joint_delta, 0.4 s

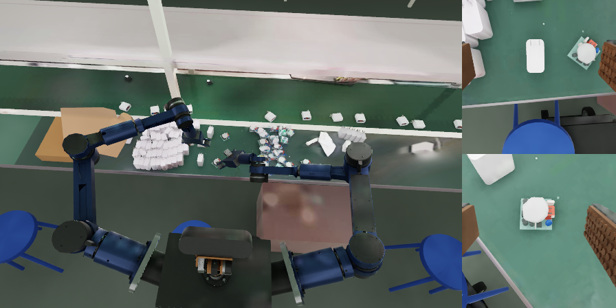R joints -6 69 -88 -124 -39 -131, 523 37 109, 41 49 -77, 77 -64 0, 66. L joints -12 58 -74 88 -74 123, 545 161 192, 32 -2 -95, -6 -100 0, 74. Camera -125 -29 1229, 52 2 -85, 7 -100 2

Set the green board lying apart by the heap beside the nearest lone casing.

R519459452513495507508 L500500500500500500501
